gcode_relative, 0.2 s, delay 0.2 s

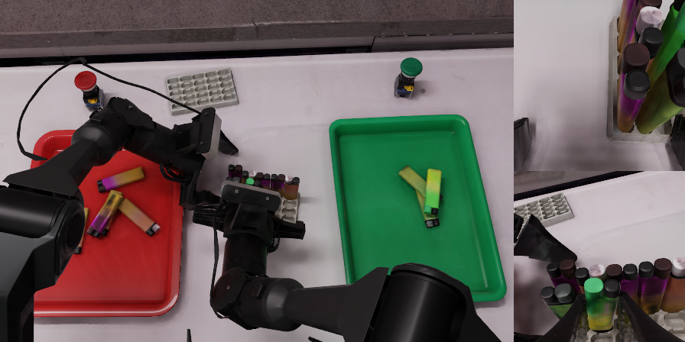R 344 -12 76, 87 -9 -48, -18 -97 -14, 22. L 397 27 20, -12 -71 -70, -99 13 4, 99. Camera -2 0 871, 43 -2 -90, -6 -100 0

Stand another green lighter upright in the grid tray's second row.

T1 G91 G1 X1.0 Y1.8 Z-0.8 A0.0 B0.0 C0.0 S10.6
T2 G91 G1 X0.0 Y0.0 Z0.0 A0.0 B0.0 C0.0 S99.7
